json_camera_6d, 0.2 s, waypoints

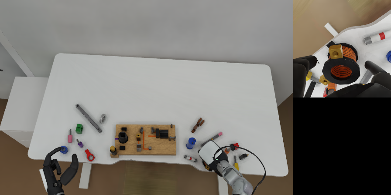R 283 282 1147, 21 34 92, -71 -59 38, 87, tips -7 58 198, -16 165 200, -17 98 120, -37 101 116, -58 103 121. L -313 217 1002, 40 -83 40, -91 -41 5, 50, tips -6 70 202, -4 135 206, 5 92 124, 26 97 121, 46 101 126. Camera 1193, 0 -45 -89
{"right": {"position": [0.283, 0.282, 1.147], "rotation": [-0.668, 0.735, -0.117, -0.714, -0.588, 0.381], "gripper": 0.087, "thumb": [-0.007, 0.058, 0.198], "index": [-0.016, 0.165, 0.200], "middle": [-0.017, 0.098, 0.120], "ring": [-0.037, 0.101, 0.116], "little": [-0.058, 0.103, 0.121]}, "left": {"position": [-0.313, 0.217, 1.002], "rotation": [-0.124, 0.379, 0.917, -0.910, -0.411, 0.047], "gripper": 0.050, "thumb": [-0.006, 0.070, 0.202], "index": [-0.004, 0.135, 0.206], "middle": [0.005, 0.092, 0.124], "ring": [0.026, 0.097, 0.121], "little": [0.046, 0.101, 0.126]}}

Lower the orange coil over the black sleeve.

{"right": {"position": [0.283, 0.283, 1.147], "rotation": [-0.668, 0.734, -0.122, -0.714, -0.586, 0.383], "gripper": 0.051, "thumb": [-0.008, 0.065, 0.198], "index": [-0.015, 0.156, 0.200], "middle": [-0.017, 0.098, 0.120], "ring": [-0.037, 0.101, 0.116], "little": [-0.058, 0.103, 0.121]}, "left": {"position": [-0.313, 0.216, 1.002], "rotation": [-0.124, 0.379, 0.917, -0.910, -0.412, 0.047], "gripper": 0.048, "thumb": [-0.006, 0.070, 0.202], "index": [-0.004, 0.136, 0.206], "middle": [0.005, 0.092, 0.124], "ring": [0.026, 0.097, 0.121], "little": [0.046, 0.101, 0.126]}}
